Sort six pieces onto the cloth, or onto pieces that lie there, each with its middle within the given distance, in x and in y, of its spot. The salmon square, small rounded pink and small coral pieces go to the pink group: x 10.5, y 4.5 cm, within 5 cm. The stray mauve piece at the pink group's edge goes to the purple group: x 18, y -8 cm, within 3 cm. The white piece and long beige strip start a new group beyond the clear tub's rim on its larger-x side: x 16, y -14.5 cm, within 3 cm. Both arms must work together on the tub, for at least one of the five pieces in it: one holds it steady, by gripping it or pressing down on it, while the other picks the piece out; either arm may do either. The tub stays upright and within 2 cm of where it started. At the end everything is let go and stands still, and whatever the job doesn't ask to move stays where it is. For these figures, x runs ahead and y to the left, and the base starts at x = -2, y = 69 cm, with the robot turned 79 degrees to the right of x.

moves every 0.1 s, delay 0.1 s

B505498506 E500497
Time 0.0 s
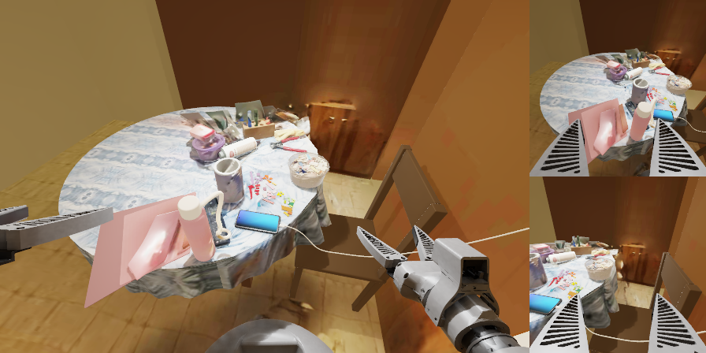C542 R572605323506535593600495495119e551558164 L425567306505560580600500494119e428532159 E500542

B510497510
B514495514
B518493516
B520492516
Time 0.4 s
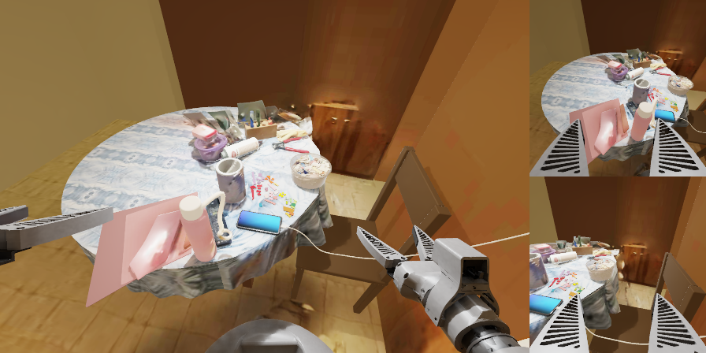C542 R571605323506535593600495496119e551558165 L425567306505560580600500495119e428532159 E500542

B521492516
B522491516
B522491517
B522491517
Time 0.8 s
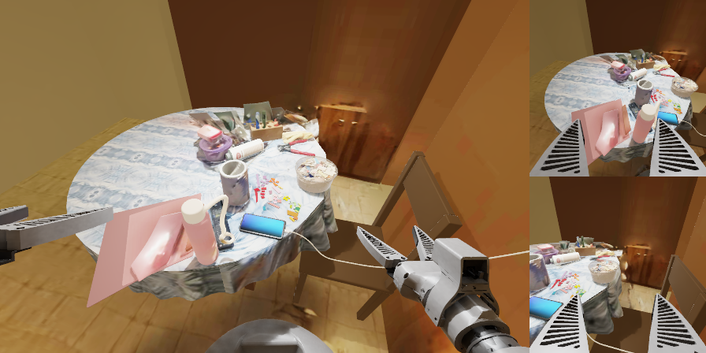C542 R572603328504535593600495498119e556556169 L426565307503560580600500497119e432529161 E500542

B521491517
B521491517
B521491516
B521491516
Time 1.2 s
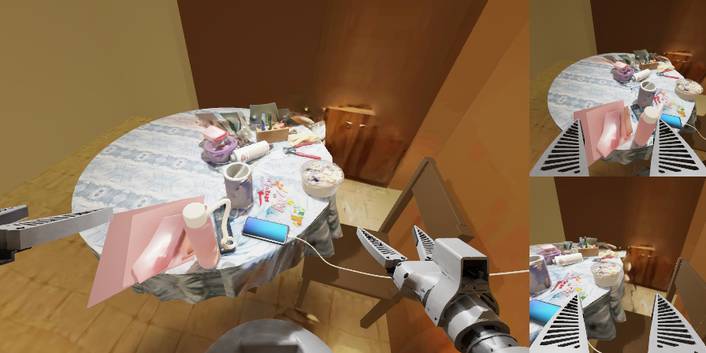C542 R572608326505535593600495496119e553561167 L425570307504560580600500495119e430535161 E500542

B521491516
B522491516
B521491517
B522491517
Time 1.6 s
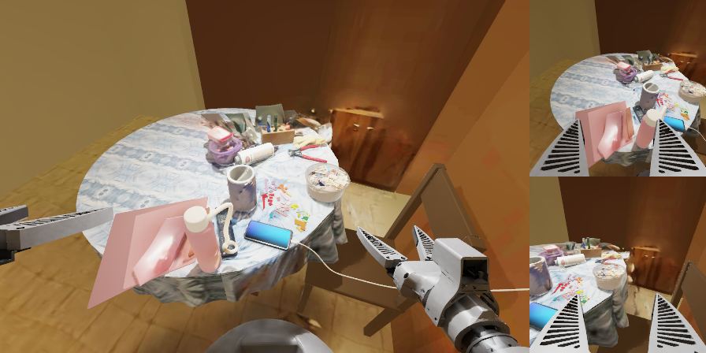C542 R574607321507535593600495495119e552560162 L427569304505560580600500494119e428534158 E500542

B521491517
B521491517
B521491516
B521491516
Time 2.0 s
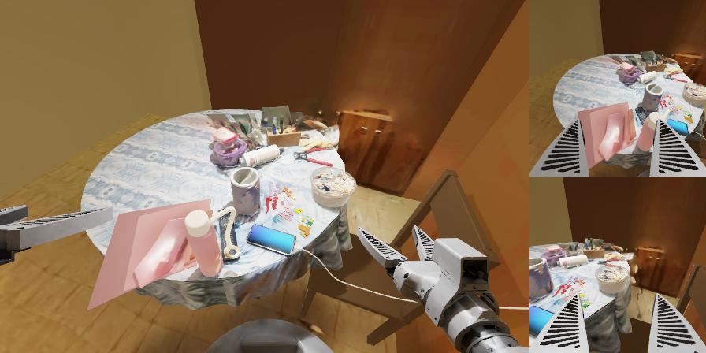C541 R568605324506535593600495496119e548558165 L421567307505560580600500495119e424532160 E500542

B521491516
B521491517
B521491517
B521491517
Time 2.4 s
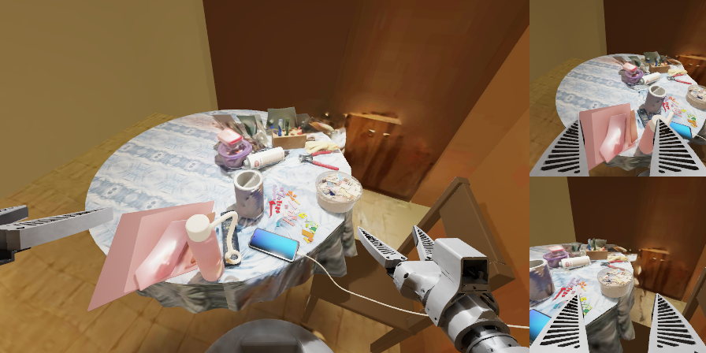C541 R573606325505535593600495497119e555559166 L426567306504560580600500496119e431532159 E500542

B521491517
B521491516
B521491516
B521491516
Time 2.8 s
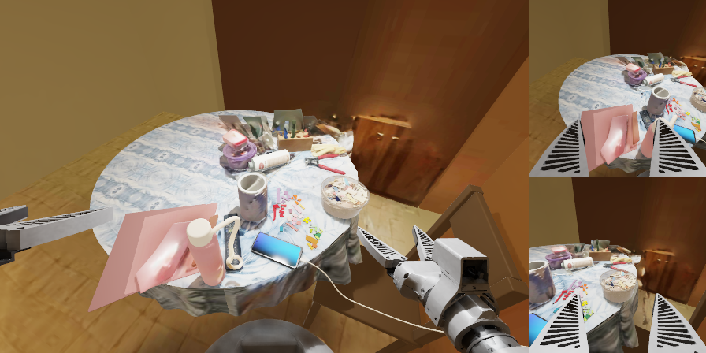C541 R571606324505535593600495496119e552559165 L425568305504560580600500495119e429533159 E500542

B521491517
B521491517
B521490517
B521490516
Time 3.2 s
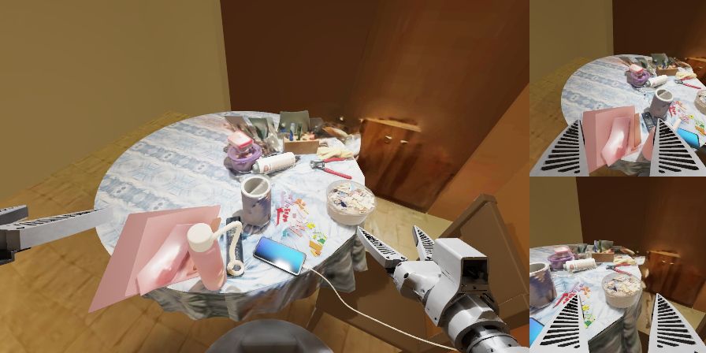C541 R574606324506535593600495495119e553559165 L427567307505560580600500494119e429532160 E500542

B521490516
B521491516
B521491516
B521491517
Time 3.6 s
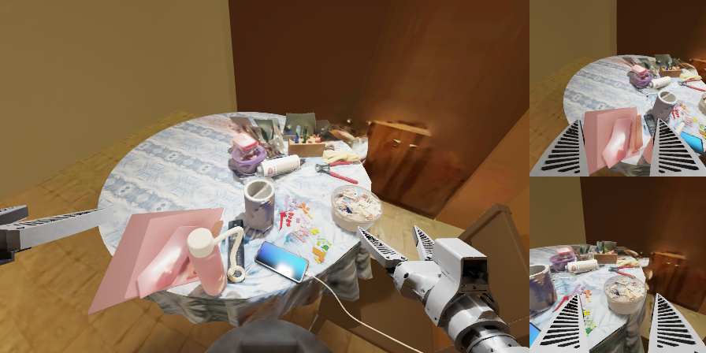C541 R573609325506535593600495496119e553561166 L426570307505560580600500495119e429535161 E500542

B521491517
B521490517
B521490516
B521490516
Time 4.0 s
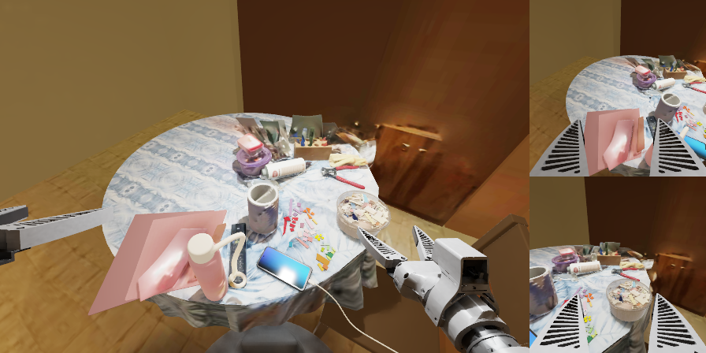C541 R572606324505535593600495496119e552559165 L425568306504560580600500495119e429533159 E500542

B521491516
B521491517
B521491517
B516492512
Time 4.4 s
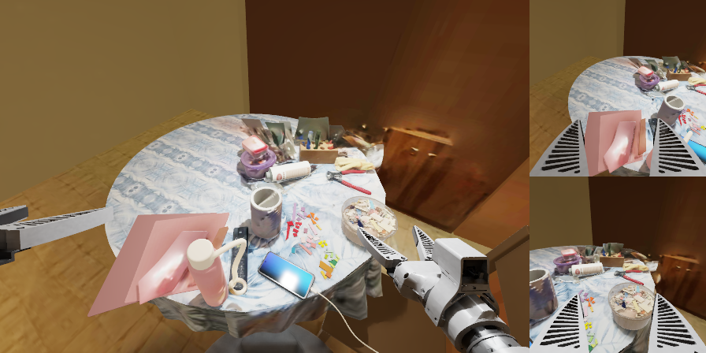C542 R576604324505535593600495496119e557557164 L429566305504560580600500495119e433531158 E500542

B511494507
B507496503
hold
hold
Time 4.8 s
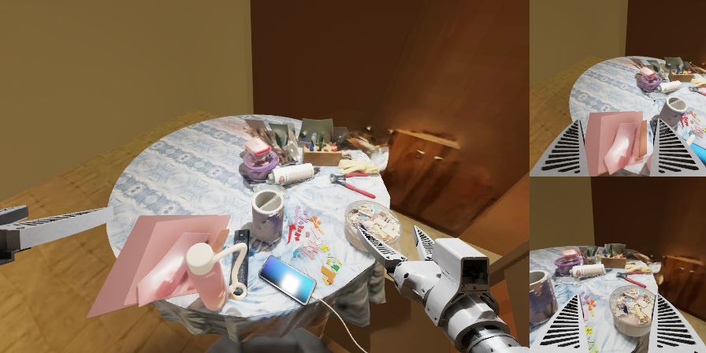C541 R574602325506535593600495495119e553556167 L427564308505560580600500494119e429529162 E500542

hold
hold
R506506513496497498460
R513511525491493496460
R508505523494494497460
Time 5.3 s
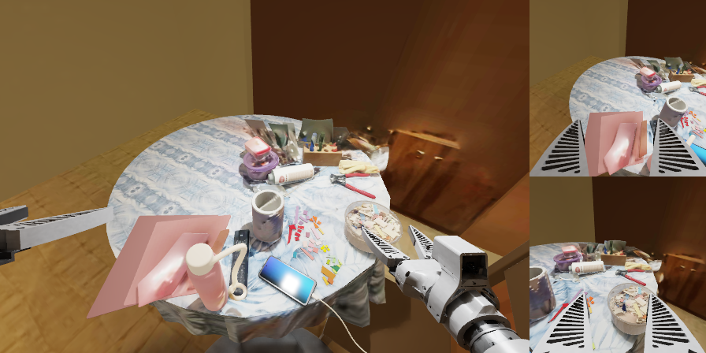C542 R575611325504542591600492499075e554569168 L424569306506560580600500493119e425534159 E500542

R506503525493493496460
R510509527489490494460
R511508531487488492480
R510507531487488492500
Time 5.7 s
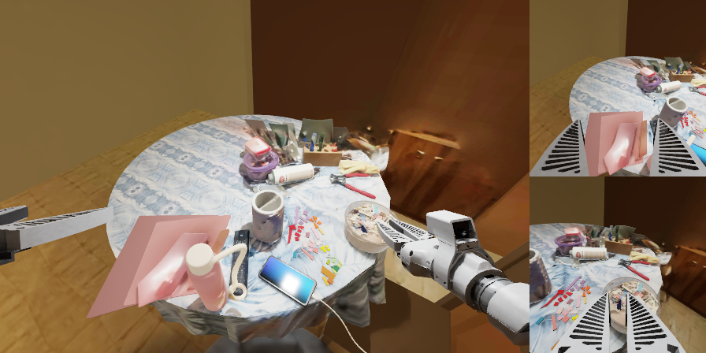C542 R578615332498553585599488510026e569588185 L424569306506560580600500493119e425534159 E500542

R511507528487489492500
R513506526487489492500
R513506523487488491500
R518509521485488489500e596436562
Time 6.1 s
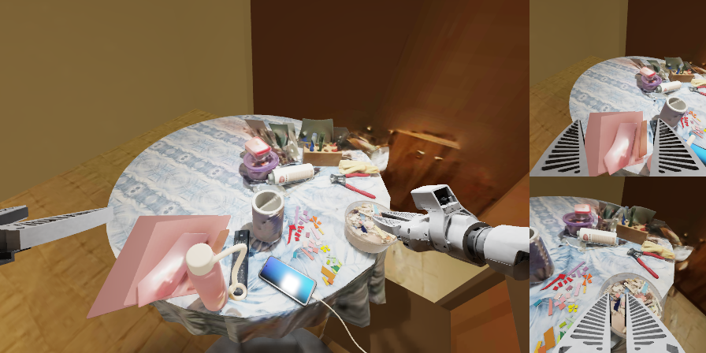C542 R579620341489569572594484530024e600592217 L424569306506560580600500493119e425534159 E500542

R520510519483487488500e582430567
R523506520484487487500e565427568
R520504518486488488500e545428560
R515503515487488490500
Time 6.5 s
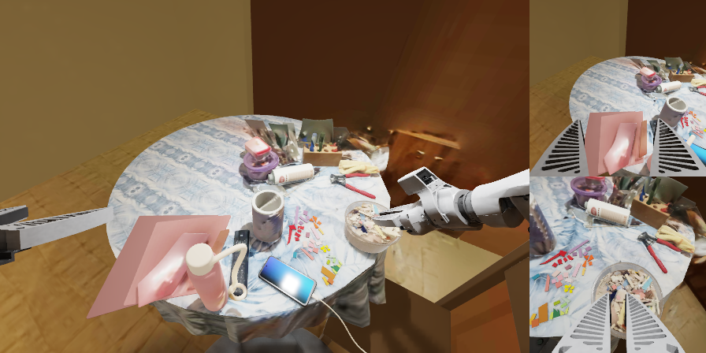C542 R583626346488585551585482550024e623570237 L424569306506560580600500493119e425534159 E500542

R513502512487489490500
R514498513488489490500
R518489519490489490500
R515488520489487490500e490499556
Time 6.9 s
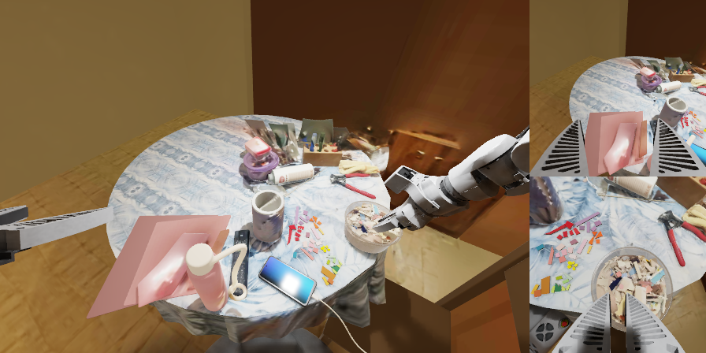C542 R585633344490594534576485563024e630553251 L424569306506560580600500493119e425534159 E500542

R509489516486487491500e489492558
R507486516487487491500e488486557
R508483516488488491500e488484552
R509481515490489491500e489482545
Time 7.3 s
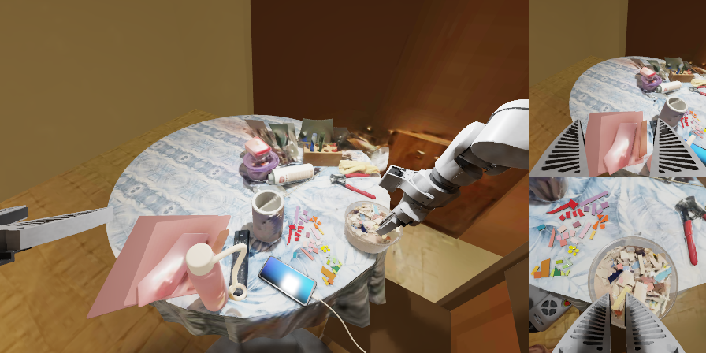C542 R587637344493598519567491574024e627553263 L424569306506560580600500493119e425534159 E500542

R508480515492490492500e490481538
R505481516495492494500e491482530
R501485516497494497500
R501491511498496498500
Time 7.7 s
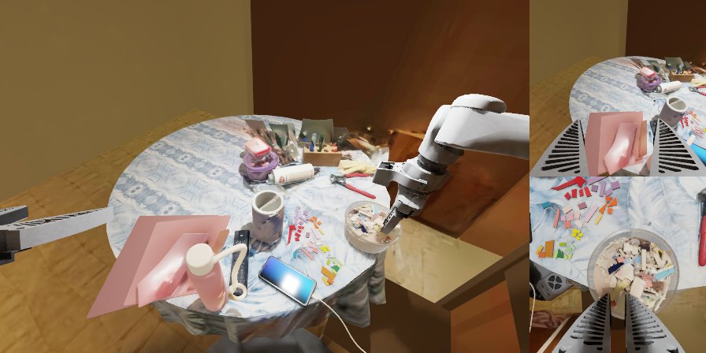C542 R590635345501600504557496582024e624549274 L424569306506560580600500493119e425534159 E500542

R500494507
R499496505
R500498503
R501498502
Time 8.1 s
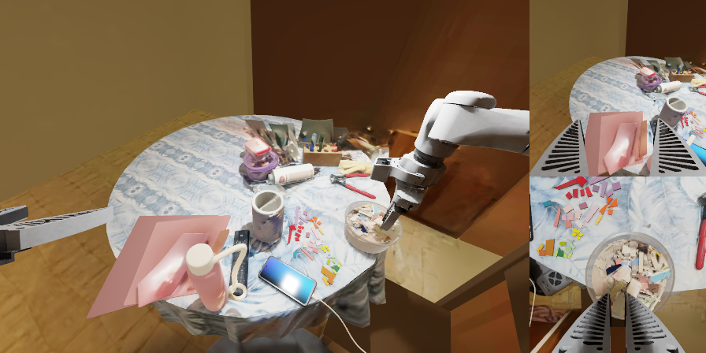C542 R590634346502600503555496584024e623547277 L424569306506560580600500493119e425534159 E500542

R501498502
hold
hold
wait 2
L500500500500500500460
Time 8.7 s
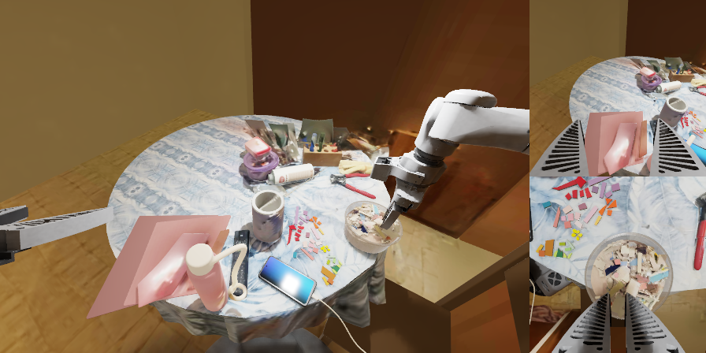C542 R590633347502600503555496584024e623547277 L424569306506560580600500493119e425534159 E500542

L500500500500500500460
L500500500500500500460
L500500500500500500460
L500500500500500500460
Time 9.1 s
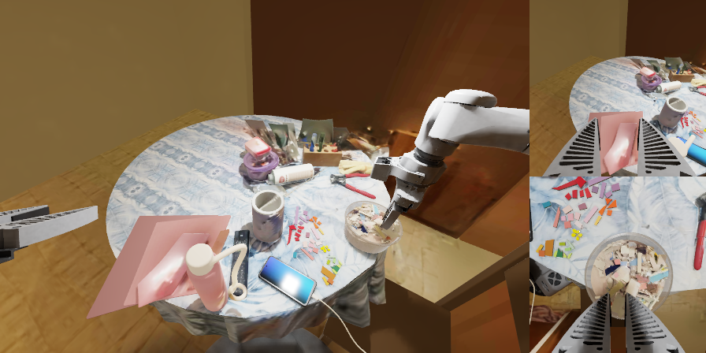C542 R590633347502600503555496584024e623547278 L424569306506560580600500493042e425534159 E500542

L500500500500500500483
hold
hold
hold
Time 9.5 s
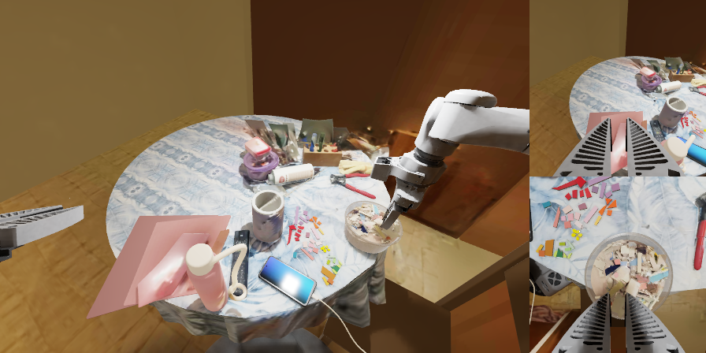C542 R590633347502600503555496584024e623547278 L424569306506560580600500493025e425535159 E500542

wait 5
L500500501e499500500
L499498503501500499500e499502501
L498495505503499497500e498506501
L495491508504499496500e498510502
L492488510505498496500e496512503
L490485512507498495500e495515504
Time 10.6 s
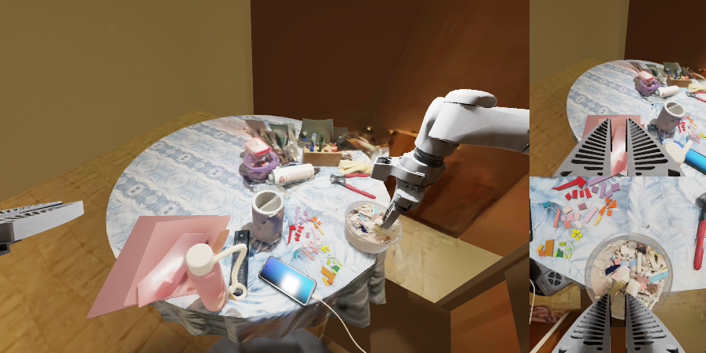C542 R590633347502600503555496584024e623547278 L424567308508556582600494494025e424538160 E500542

L489484514508497493500e495520505
L487482516509497492500e494522507
L484482517509497491500e493524508
L482482518510497490500e493527510
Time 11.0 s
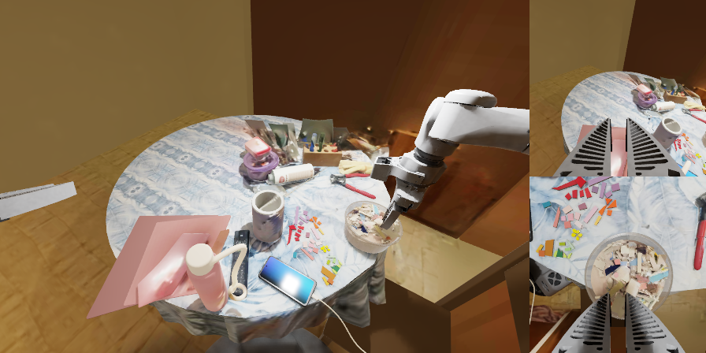C542 R590633347502600503555496584024e623547278 L420561313512546588598483496025e422546163 E500542

L481483519510496489500e493530512
L481485520511496487500e493532514
L478488522510496487500e493534517
L479491523510497486500e492535520
